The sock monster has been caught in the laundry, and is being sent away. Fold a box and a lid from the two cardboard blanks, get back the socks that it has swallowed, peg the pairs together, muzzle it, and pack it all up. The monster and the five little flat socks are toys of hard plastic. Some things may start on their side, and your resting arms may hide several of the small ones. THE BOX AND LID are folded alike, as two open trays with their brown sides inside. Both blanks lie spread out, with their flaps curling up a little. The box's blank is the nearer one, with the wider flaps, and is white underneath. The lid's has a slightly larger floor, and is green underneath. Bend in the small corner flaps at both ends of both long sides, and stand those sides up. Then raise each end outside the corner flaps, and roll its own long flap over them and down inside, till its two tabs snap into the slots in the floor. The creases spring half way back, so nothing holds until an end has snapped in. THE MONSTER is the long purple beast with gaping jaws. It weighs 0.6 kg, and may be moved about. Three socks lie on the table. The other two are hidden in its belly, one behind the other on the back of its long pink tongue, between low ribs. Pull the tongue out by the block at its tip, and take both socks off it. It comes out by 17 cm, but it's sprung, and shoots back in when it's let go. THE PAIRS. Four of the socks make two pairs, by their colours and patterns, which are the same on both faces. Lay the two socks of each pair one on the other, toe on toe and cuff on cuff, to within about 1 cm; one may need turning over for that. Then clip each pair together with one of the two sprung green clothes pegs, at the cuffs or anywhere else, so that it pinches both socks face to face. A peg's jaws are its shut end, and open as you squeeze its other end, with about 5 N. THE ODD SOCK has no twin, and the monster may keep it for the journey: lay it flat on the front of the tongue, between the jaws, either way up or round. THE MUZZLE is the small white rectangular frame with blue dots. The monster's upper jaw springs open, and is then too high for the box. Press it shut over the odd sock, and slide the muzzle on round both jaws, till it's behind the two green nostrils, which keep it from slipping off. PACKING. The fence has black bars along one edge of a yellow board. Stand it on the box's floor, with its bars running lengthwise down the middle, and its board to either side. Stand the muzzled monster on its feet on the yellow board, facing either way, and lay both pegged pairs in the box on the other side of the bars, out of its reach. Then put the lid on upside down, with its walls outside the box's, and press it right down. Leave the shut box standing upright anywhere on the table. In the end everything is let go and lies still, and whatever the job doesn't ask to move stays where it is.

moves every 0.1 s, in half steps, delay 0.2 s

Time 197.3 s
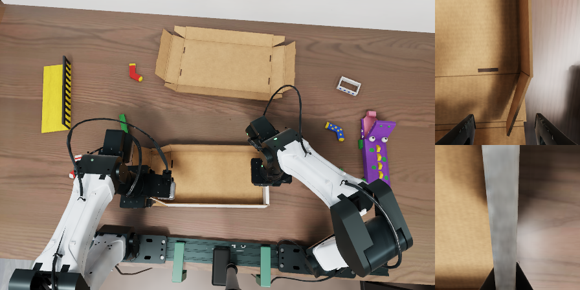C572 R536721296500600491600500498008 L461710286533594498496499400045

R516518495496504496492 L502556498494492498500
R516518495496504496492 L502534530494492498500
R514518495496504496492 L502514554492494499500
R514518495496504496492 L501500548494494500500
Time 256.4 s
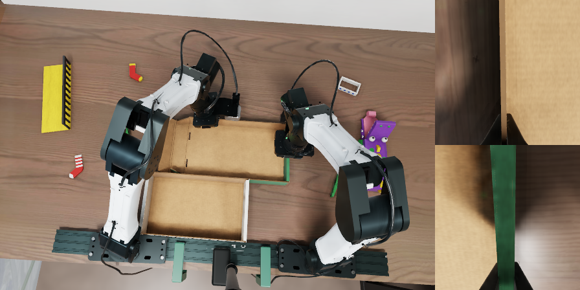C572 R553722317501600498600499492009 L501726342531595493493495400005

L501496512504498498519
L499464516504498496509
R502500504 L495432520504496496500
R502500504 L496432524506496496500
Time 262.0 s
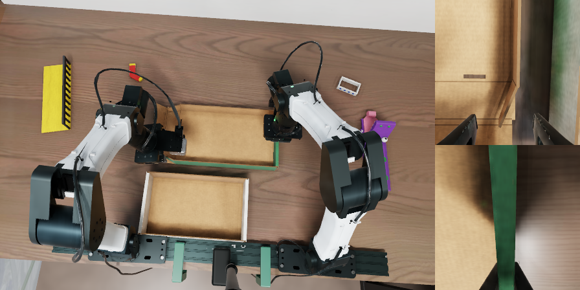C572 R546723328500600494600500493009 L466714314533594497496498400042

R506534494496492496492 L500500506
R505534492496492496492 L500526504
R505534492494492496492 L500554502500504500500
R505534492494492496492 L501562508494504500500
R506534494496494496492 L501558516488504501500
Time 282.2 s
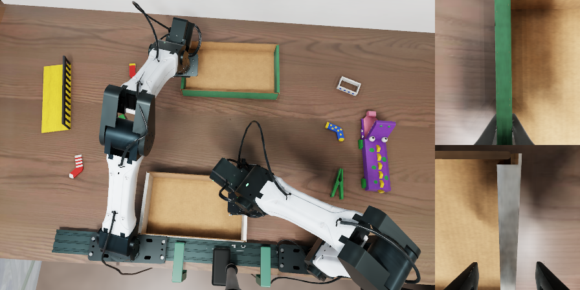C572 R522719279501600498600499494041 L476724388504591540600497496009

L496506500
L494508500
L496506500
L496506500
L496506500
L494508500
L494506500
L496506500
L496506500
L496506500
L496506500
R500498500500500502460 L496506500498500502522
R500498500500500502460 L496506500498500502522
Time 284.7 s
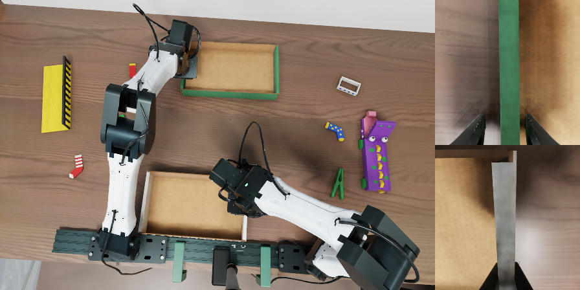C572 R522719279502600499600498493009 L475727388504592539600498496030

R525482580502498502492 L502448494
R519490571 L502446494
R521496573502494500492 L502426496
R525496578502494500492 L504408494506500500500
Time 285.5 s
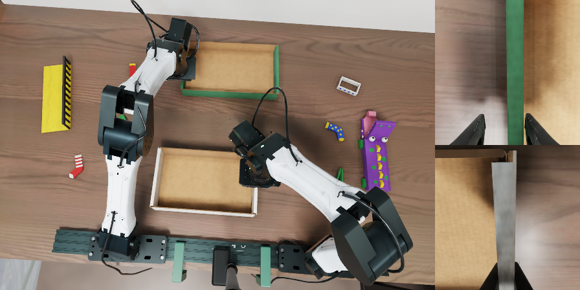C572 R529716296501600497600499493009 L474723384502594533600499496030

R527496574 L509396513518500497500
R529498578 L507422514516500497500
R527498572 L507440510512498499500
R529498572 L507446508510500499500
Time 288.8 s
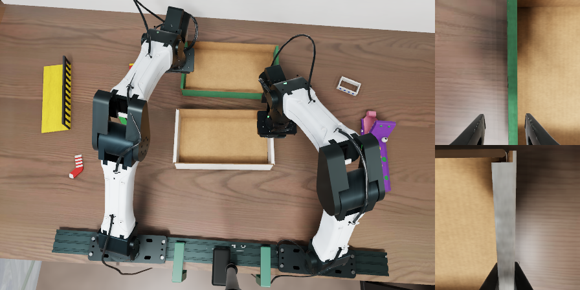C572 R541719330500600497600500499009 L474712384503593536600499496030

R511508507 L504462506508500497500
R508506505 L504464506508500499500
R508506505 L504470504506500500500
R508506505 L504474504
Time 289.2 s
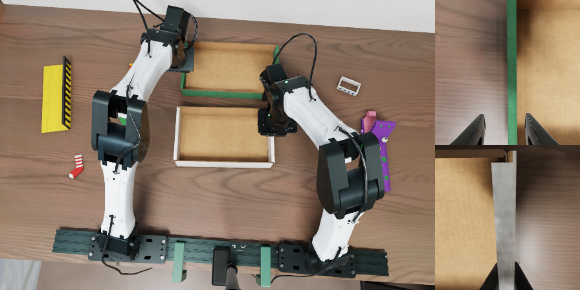C572 R542719331500600497600500498009 L474711384503593537600499496030

R508508503 L504474504
R508508503 L504474504
R508506503 L504474504
R508506503 L504474504
R508506503 L504474504
R508506501 L504480504
R508506501 L504490502
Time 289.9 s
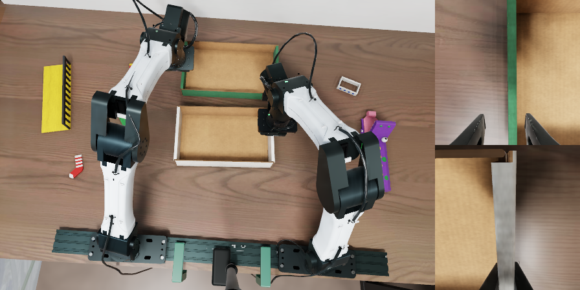C572 R542719331500600498600500498009 L474709384503592538600499496030

R506506502 L504500498
R506506502 L504502498
R506506500 L504502498
R506506500 L504502498
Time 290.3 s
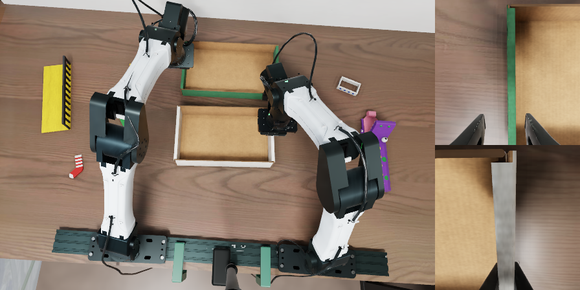C572 R542719332500600498600500498009 L474707385503592540600498496030

R506506500 L504502498
R506506500500502498514 L498500468500514500508
R504504498500500498507 L492496440500528500508
R502504498 L489498433498530500500
R498498496500500500512 L489500427498538498509
R496498494500500500515 L487512419496542498509
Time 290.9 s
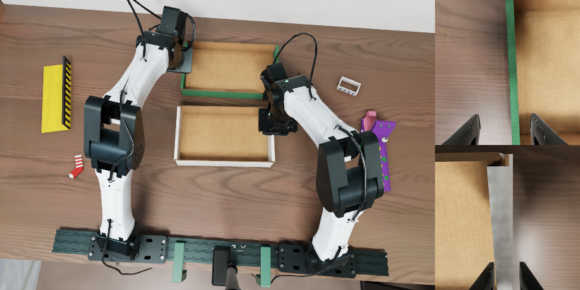C572 R542719332500600498600500497017 L473705380504591541600500490038

R496496494500500502507 L485520425492538499500
R496468494 L485516425494540498508
R496438494 L487514421496544498508
R494430500 L489518427494540498500
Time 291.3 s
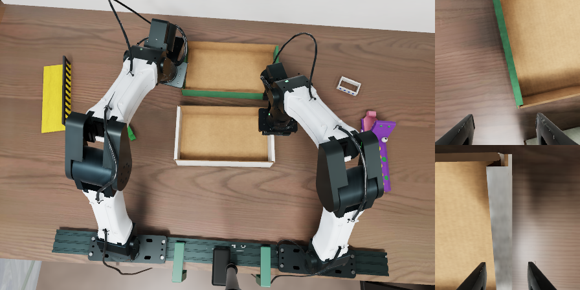C572 R542719332500600497600500497030 L471702369511591540596500473048

R504418506506500504505 L489514427496542496509
R520410499506500504505 L489516419496546496509
R522414501508500503500 L489518425494540496500
R540432499510498505514 L493514430496540496508
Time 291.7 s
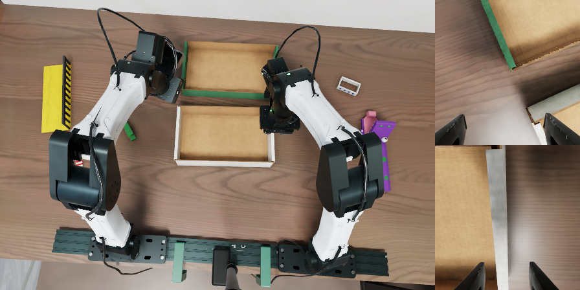C572 R544713330502600492600498497033 L468701358518591537590501456060

R557454490508496505514 L493518426494540496508
R575466479502496504507 L490522416492540497500
R554476474500494504500 L496520438492532497500
R552482470498492504514 L498520438494532494509
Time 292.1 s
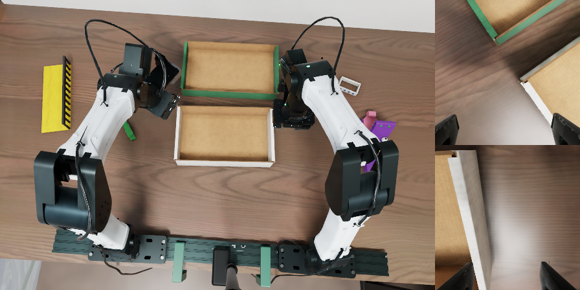C572 R552706331501600494600499494047 L466699348524591534580502441069

R558484466498492502513 L495522432492534495509
R574482463496494502506 L491522418492536495500
R552480466498492502500 L496518440494530494500
R552482468500492502514 L498518440494532494508
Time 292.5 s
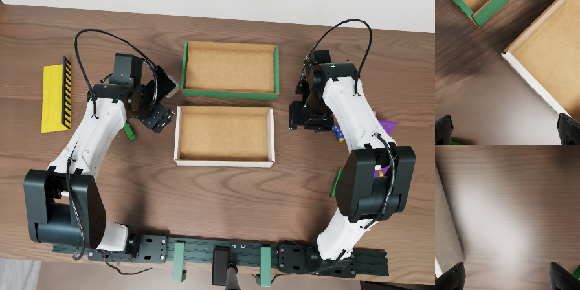C572 R563706329500600492600499493060 L464699339528591530571501429078

R558484466498492502514 L497520432492534495508
R576484463498494502506 L493520418492538495500
R554484468498492502500 L498516440496530494500
R552484468498490500514 L498516442495532492500
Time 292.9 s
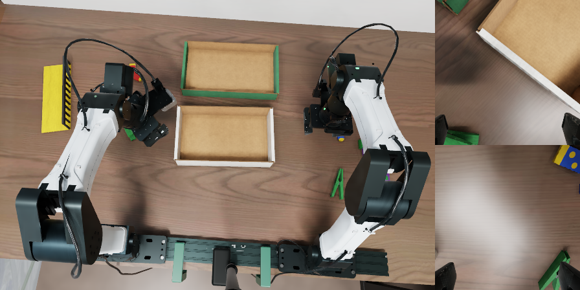C572 R575705326499599490600500492074 L462698330531592525560501420085

R558484468498490500514 L498518434493534492500
R574484465498492500507 L495520420491536493500
R554484472498492500500 L500518440493530492500
R552486474498492500500 L500516442495530492505
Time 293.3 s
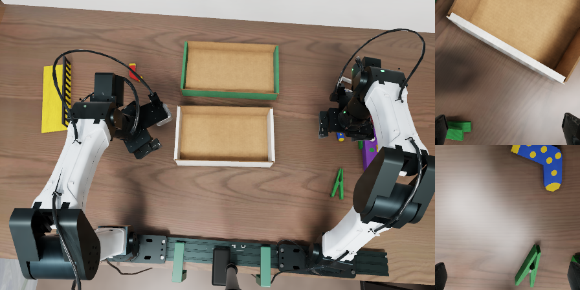C572 R586705323498599487600501492087 L459697322534592520548501412085

R559486478498492500500 L500516436493532492505
R575486477498494500500 L497516422493536492500
R557490484498492500500 L500514444495530490500
R555496484496490500500 L500516444495532490500
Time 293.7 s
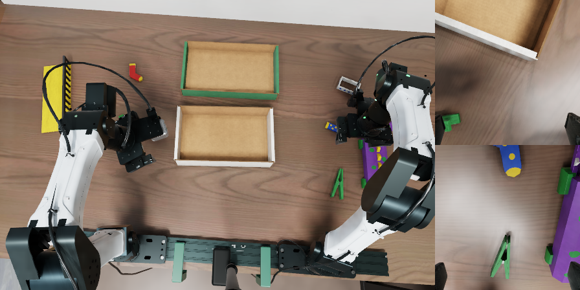C572 R597705319498599485600501491087 L457696313536592515535502406089

R557496484494490500500 L502516438493532490500
R565496482496492500500 L502514434493532490500
R557494484496494500500 L502512444495530490500
R535506488496492500500 L503514450495528490500
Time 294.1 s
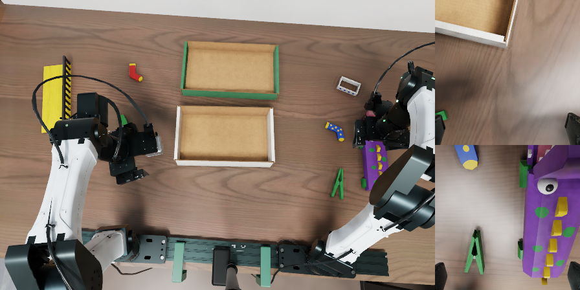C572 R608705316498599483600501492087 L455695305537592509521501402089

R518514495498492500500 L503516452493524490500
R508518497498494500500 L505516456493522490500
R504518496 L505516462493518490500
R501520490 L506516466493514490500
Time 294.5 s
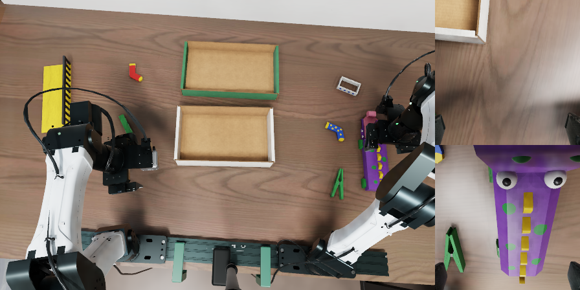C572 R614706315498598482600501493087 L454694298538592505509502400089

R499520488 L506516468491512491500
R497522486496496504500 L506516468491512491500
R497522486494496504500 L506516468491512491500
R495522484494496504500 L506516468491510491500
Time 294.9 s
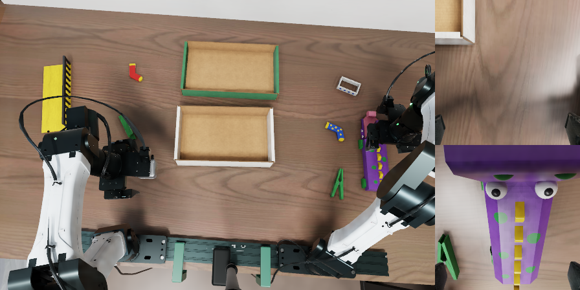C572 R616708316499599483600500493087 L453694295538592503501503400089

R493518486496496504500 L506518476489506491500
R491512487496498504500 L507518482489504491500
R491508487496498504500 L509518483489502491500
R489508487496498504500 L509518483487500491500
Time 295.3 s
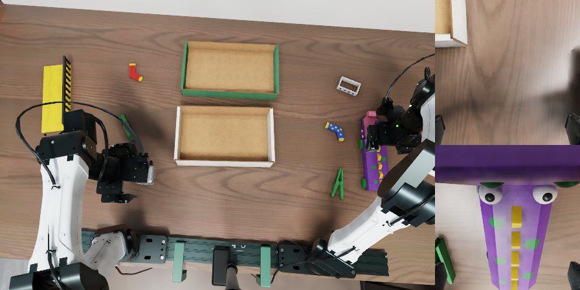C572 R617710315499598483600500494087 L453693292539592502497504400089

R489508487496498504500 L509518483487500491500
R489508487496498504500 L509518483487498491500
R489508489 L509518483487498491500
R489508489496498504500 L509518485487498491500
R491504493 L509518485487498491500
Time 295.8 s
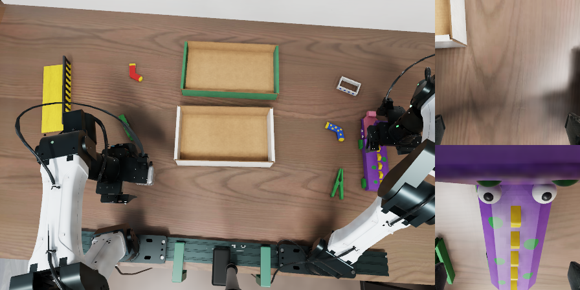C572 R617710315499598482600500494087 L453693292539592502496504400089

R491504493 L509518485487498491500
R491504493 L509518483487498491500
R491504493 L509518483487498491500
R491504493 L509514487489500493500
R491504493 L509514491491500493500
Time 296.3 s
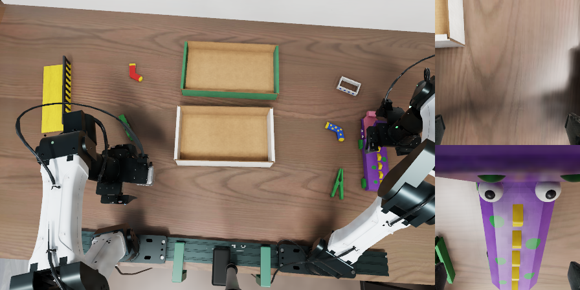C572 R617710315498598482600501494087 L453694292539592501496503400089

R494502494 L509512491491500493500
R496500496 L509512489491500493500
R496500496 L509512491491500493500
R496500498 L509512491491500493500
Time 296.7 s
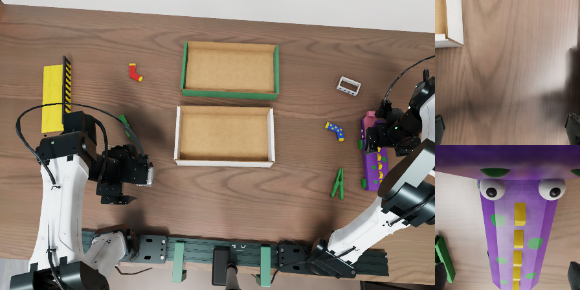C572 R616711314498598481600501494087 L453694291539592501496503400089

R496500496 L509512491491500493500
R496500496 L509512491491500493500
R496500498 L509512491491500493500
R496500496 L508510493493500492500
R496500498 L506504496496500494500
R494500498 L504502498
R494500498
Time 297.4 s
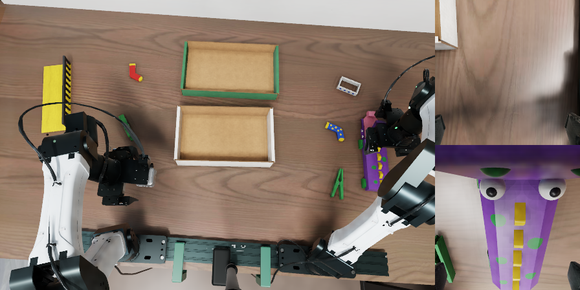C572 R616711314498598481600501494087 L453696290541591498496499400089

R496500496
R504516502
R510530505
R508528503
R504530500
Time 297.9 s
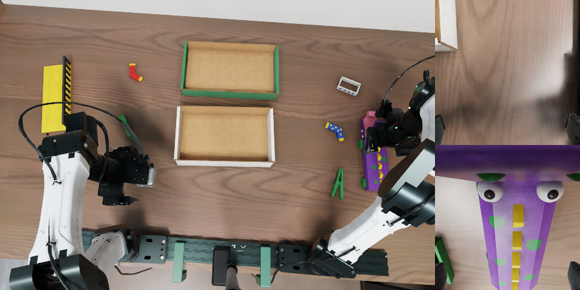C572 R617712315498598482600501494087 L454696290542591497496499400089

R502528502498500500500
R502530500
R500528496
R498522494
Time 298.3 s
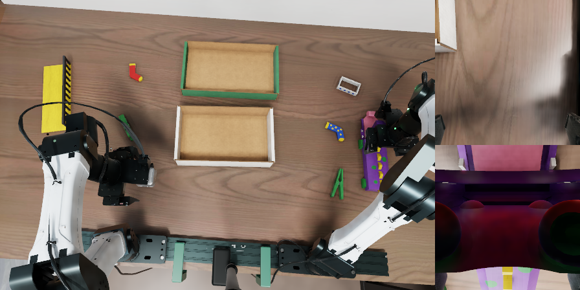C572 R619716316498598482600501494087 L454696290542591497496499400089

R495524492
R495528488
R493530486494502504500
R491532483492502505500
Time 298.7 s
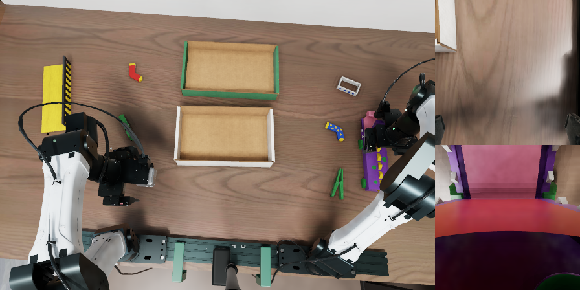C572 R620718317499599484600500494087 L454696290542591497496499400089

R489528481490502505500
R489526479490502507500
R488524477488502507500
R488524477488502507500
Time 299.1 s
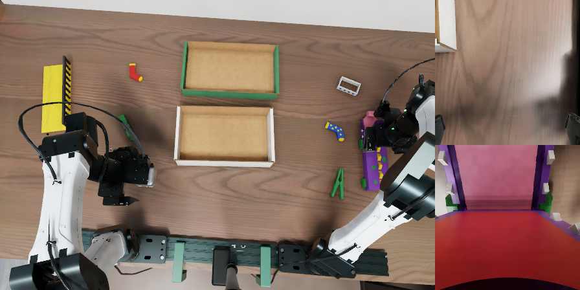C572 R620719319500599486600499494087 L454696290542591497496499400089

R488524477488502507500
R489524479488502507500
R489524479488502507500
R489524479488502507500
R491506483492502505500
R493490488494500502500
R495474492500500502500
R500458498508500499500
R500458498524500498500
R498456496538500497500
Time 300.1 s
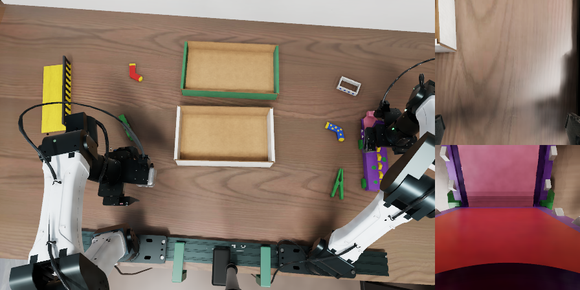C572 R620719318500599485600499494087 L454696290542591497496499400089

R494456496548500499500
R486460497552498501500
R480466497552496503500
R476468496550494505500
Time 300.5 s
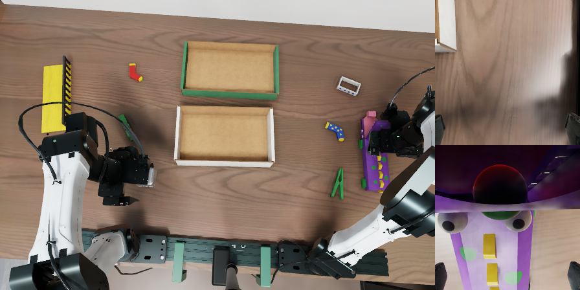C572 R622716316503600502600497492087 L454696290542591497496499400089

R476468498552494504500
R476468500552494504500
R476472502538492505500
R476474508522492507500
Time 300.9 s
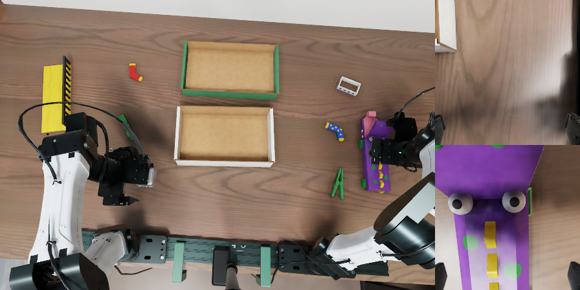C572 R621715315505596528600498490087 L454696290542591497496499400089

R483478511514492505500
R487478511512494501500
R491480509510496501500
R490480507508498499500
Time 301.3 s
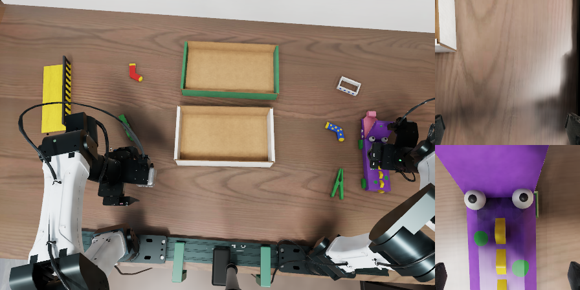C572 R620714314502593537600501492087 L454696290542591497496499400089

R490480507508498499500
R492480507508498499500
R492480507508498499500
R492480507508498499500
R492480507508498499500
R492480507508498499500
R492482505508498499500
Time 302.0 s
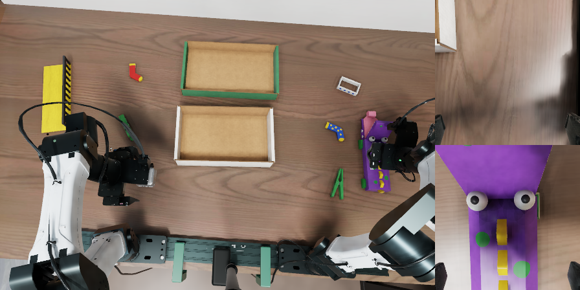C572 R620714314502593537600501492087 L454696290542591497496499400089

R492488505
R494496502
hold
hold
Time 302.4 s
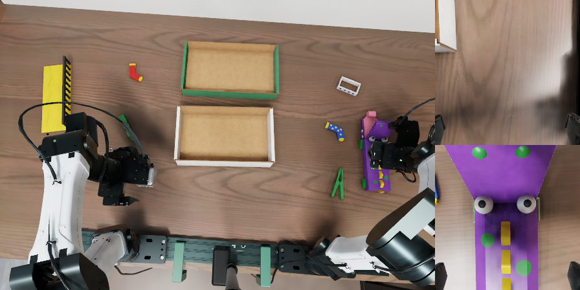C572 R619712315502592540600501493087 L454696290542591497496499400089

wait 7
R500514494
R501526486
R497526486
R501526488
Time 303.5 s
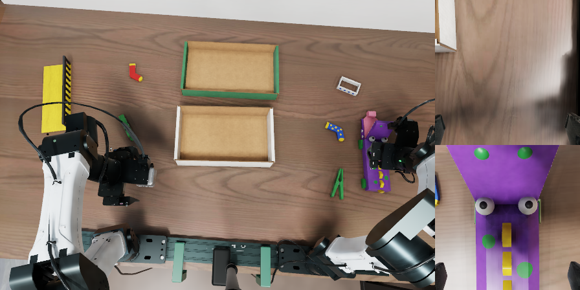C572 R619712315502591541600501493087 L454696290542591497496499400089

R503526492
R503530492
R501532490
R501532492494498504500
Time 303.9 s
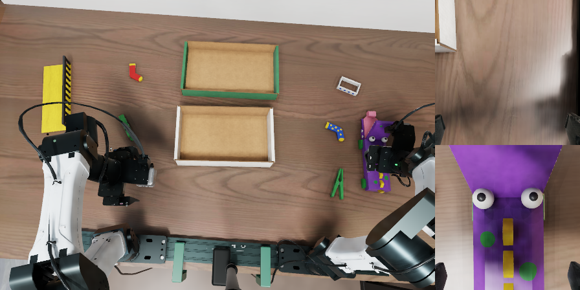C572 R618715314503591542600500493087 L454696290542591497496499400089

R499536490494498504500
R499540492494500504500
R499540492494500504500
R499534490492500507500
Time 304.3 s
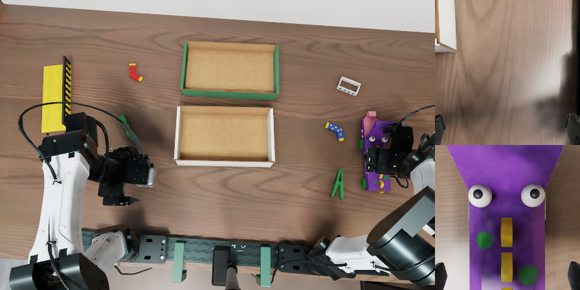C572 R619717314503590543600499494087 L454696290542591497496499400089

R497528490492500507500
R499524492494500504500
R499522492494500504500
R499522492494500504500
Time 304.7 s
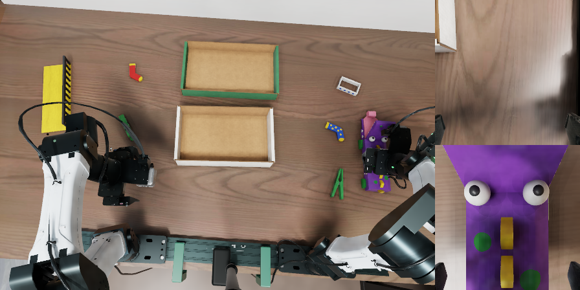C572 R619719314503590543600500494087 L454696290542591497496499400089

R499522492494500504500
R499522492494500504500
R499522492494500504500
R499522492494500504500
R499522492494500504500
R499518492496500504500
R500510494
R500504498
hold
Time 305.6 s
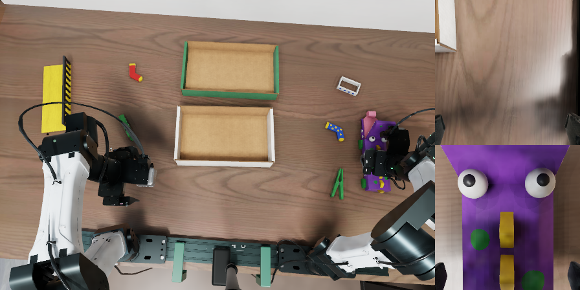C572 R618722313501591541600501494087 L454696290542591497496499400089

hold
R500502500498500500460
R500502500498500500460
R500502500500500500460
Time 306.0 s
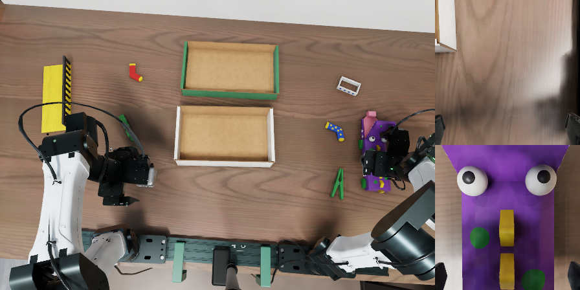C572 R618722313501591541600501494077 L454696290542591497496499400089

R500500500500500500460
R500500500498500500460
R500502500498500500460
R500472500
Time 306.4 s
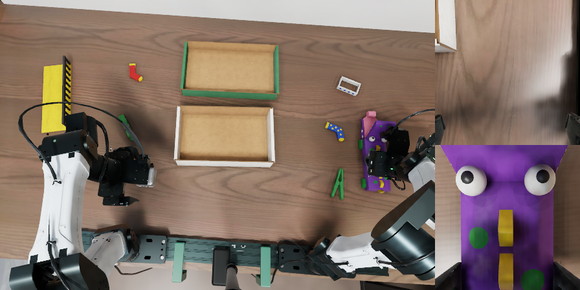C572 R618722313501591541600501494062 L454696290542591497496499400089

R500444500
R486420499500506498490
R478398501508512493490
R464398506513522487490
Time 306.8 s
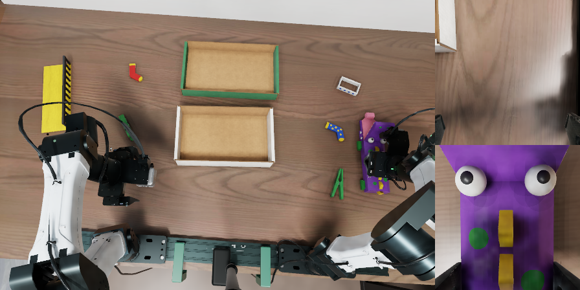C572 R616721310497593537600505494062 L454696290542591497496499400090

R451404511517528485490
R438426504515530491490
R433446492510534495490
R435452490510538493490
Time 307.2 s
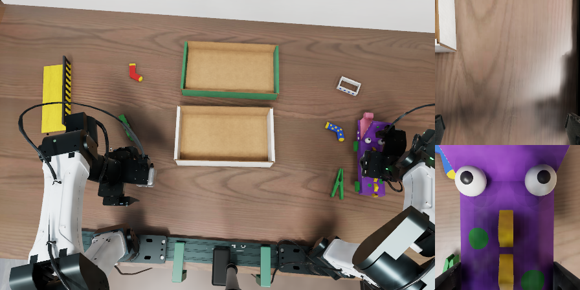C572 R608712308502593536599503487062 L454696290542591497496499400090

R441452492512540493490
R443454492513542491490
R441458490513544491490
R443462490512544493490
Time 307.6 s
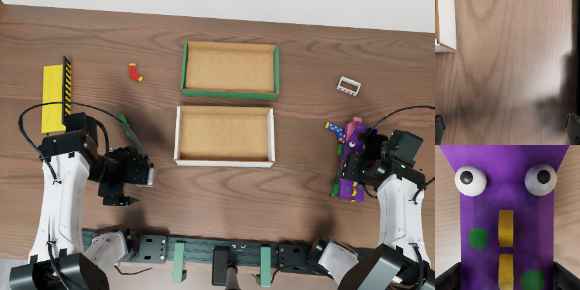C572 R594710304507594534597502476062 L454696290542591497496499400090

R445464490514548493490
R447464492515550491490
R451464491515550491490
R453466493517552491490
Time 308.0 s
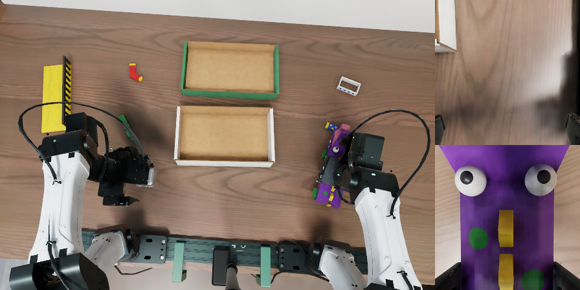C572 R580709299511595530593500464062 L454696290542591497496499400090

R452466495519554489490
R454464497521554489490
R452468501523556490490
R449470509525556490490
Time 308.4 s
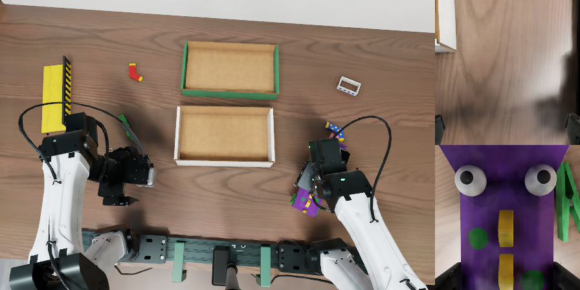C572 R567710293517595524588496452062 L454696290542591497496499400090

R445468520530552492490
R439470524534552494490
R435474522534550494490
R437478520532548494490
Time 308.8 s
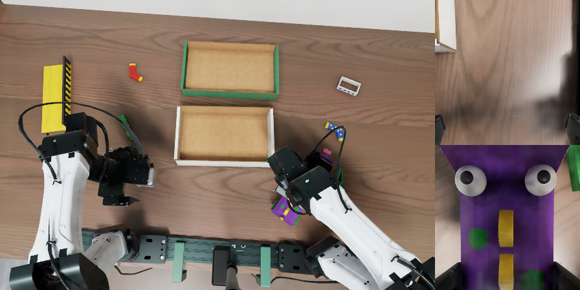C572 R557712288526595518578490438062 L454696290542591497496499400090

R447490522532542496490
R460496527532536498490
R472492530530526498490
R482492533528518498490
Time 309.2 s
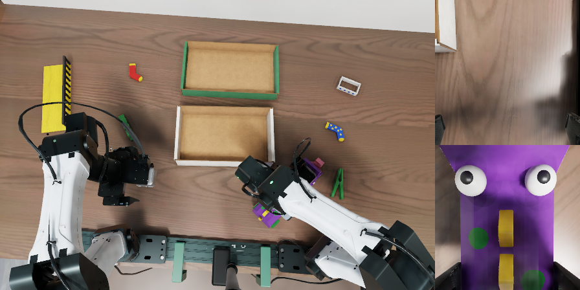C572 R547716285532594515566489426062 L454696290542591497496499400090

R488494535526510496490
R494496534524506496490
R502490528520502493490
R509490521517502491490
